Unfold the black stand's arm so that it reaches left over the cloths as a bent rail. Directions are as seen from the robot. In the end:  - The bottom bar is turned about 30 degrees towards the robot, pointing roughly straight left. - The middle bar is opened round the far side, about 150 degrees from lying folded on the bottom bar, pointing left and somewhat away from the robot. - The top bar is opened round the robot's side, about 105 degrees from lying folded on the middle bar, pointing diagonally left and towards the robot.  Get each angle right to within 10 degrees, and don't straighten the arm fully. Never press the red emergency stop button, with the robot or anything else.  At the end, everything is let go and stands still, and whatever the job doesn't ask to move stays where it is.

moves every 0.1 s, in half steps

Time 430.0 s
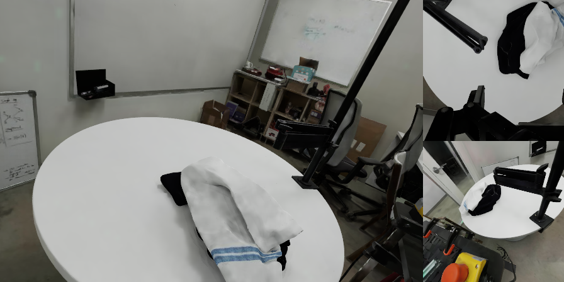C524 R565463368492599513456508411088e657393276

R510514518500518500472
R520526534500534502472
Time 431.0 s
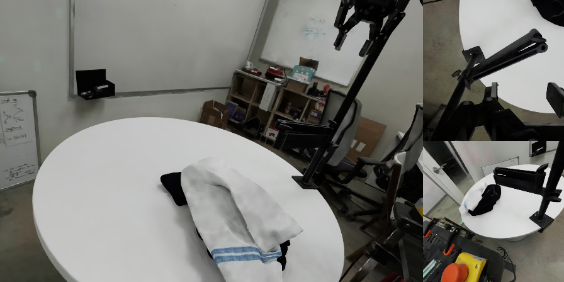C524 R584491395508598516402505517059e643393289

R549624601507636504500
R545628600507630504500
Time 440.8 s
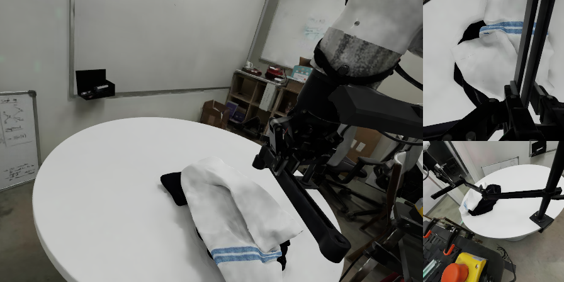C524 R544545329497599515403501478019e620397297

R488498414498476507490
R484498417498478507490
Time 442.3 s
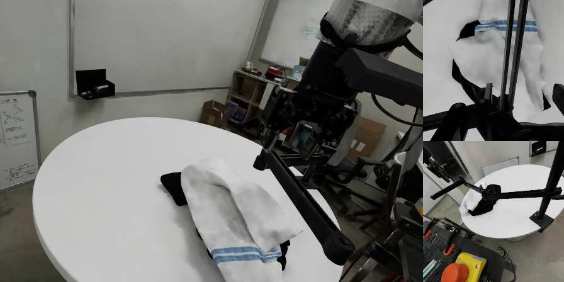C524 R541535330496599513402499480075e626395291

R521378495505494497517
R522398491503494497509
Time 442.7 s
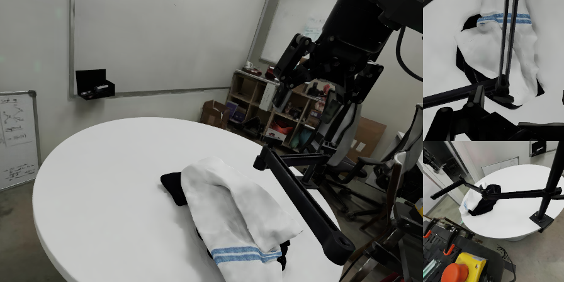C524 R541521330495599515402498480088e636393284

R522484491501494494500
R520492491499494494500
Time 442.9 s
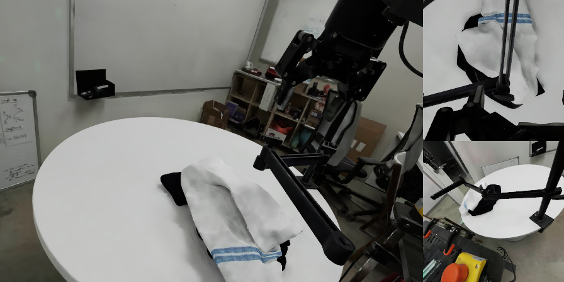C524 R542521330495599515402498479088e636393284

R520492491499494494500
R519492491499494494500
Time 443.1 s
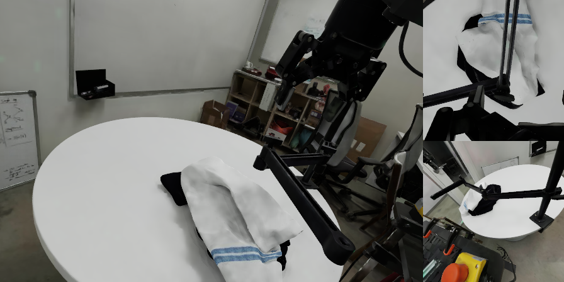C524 R542521330495599515402499479088e636393284

R519492491499494496500
R519492491499494496500
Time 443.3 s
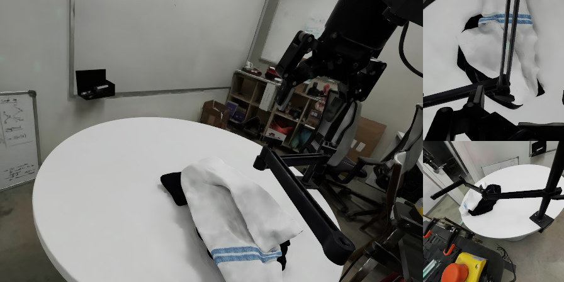C524 R542521330495599515402499479088e636393284

R519492491501494496500
R519492491501494496500
R519492491501494496500
R519492491501494496500
R519492491501494496500
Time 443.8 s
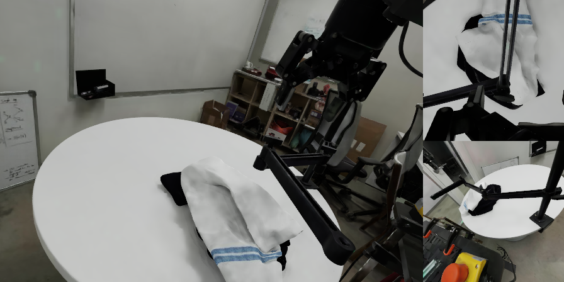C524 R542521330495599515402499479088e636393283

R519492491501494496500
R517492492501496496500
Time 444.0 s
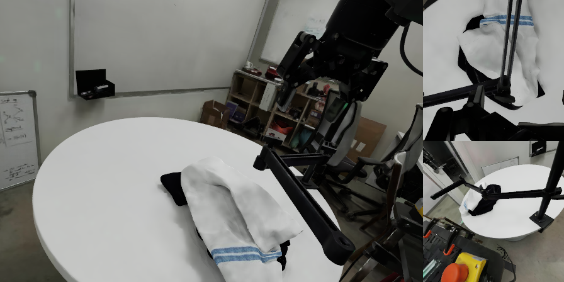C524 R542521329496599515403500478088e637393283

R515492494
R510494498
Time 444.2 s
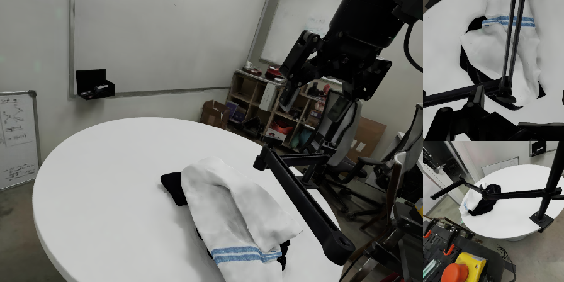C524 R543520329497599515403500477088e637392283

R508496500
R506498501
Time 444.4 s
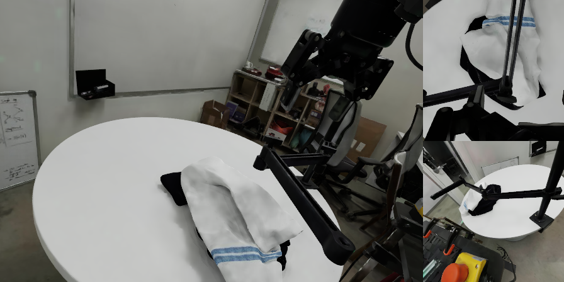C524 R544520329497599515403500477088e638392282

R506500501
R506500501
R504500501
R504498501
R504498501
R504498501
R504498501
R504500501
R504500501
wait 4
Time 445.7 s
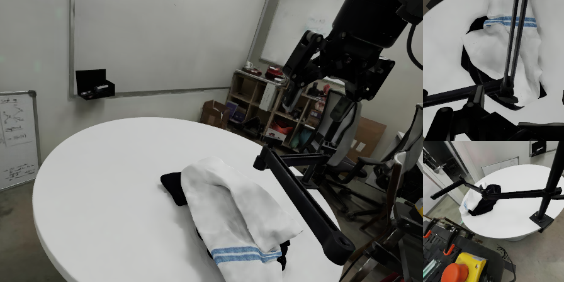C524 R544520329497599515403501477088e638392282

hold
hold
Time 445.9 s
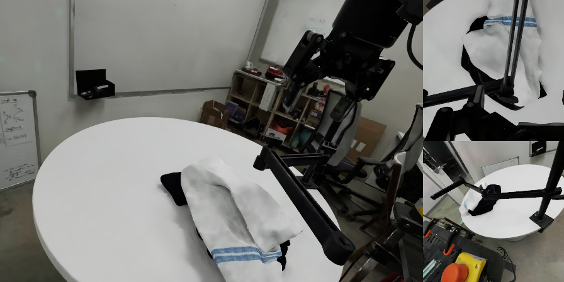C524 R544520329497599515403501477088e638392282

hold
hold
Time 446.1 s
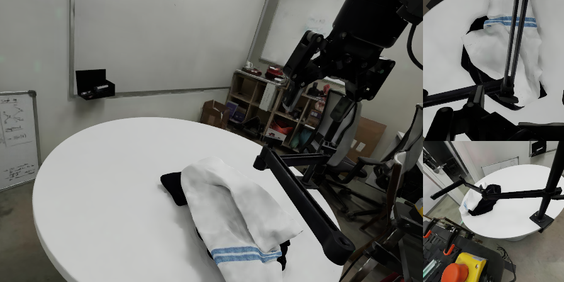C524 R544520329497599515403501477088e638392282

done
